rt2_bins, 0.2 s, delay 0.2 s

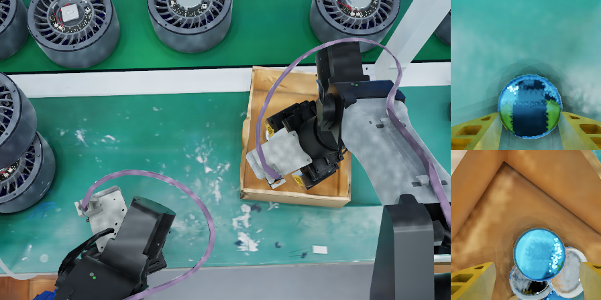R 284 -106 44, 6 34 -94, 86 46 22, 66. L 152 151 22, 37 16 -91, 36 -93 -2, 44. Camera 52 0 816, 30 -1 -96, -3 -100 0

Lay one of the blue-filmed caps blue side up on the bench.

0 128 128 128 127 128 128 78 128 128 128 128 128 128 168
